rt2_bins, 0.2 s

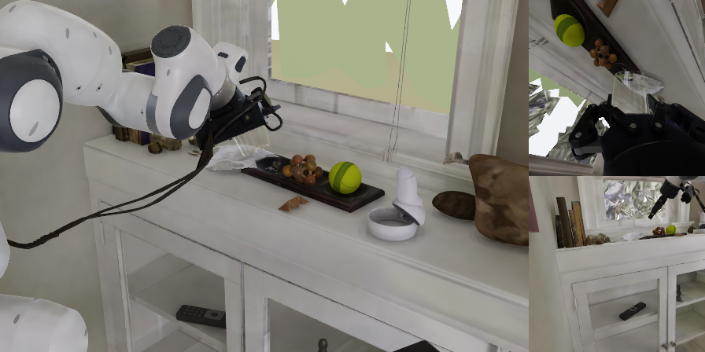R 653 -54 125, 76 -2 -66, -34 84 -42, 78. Camera -492 -622 550, 84 39 -38, 42 -91 0

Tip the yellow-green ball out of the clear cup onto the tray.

0 130 150 126 144 119 122 146
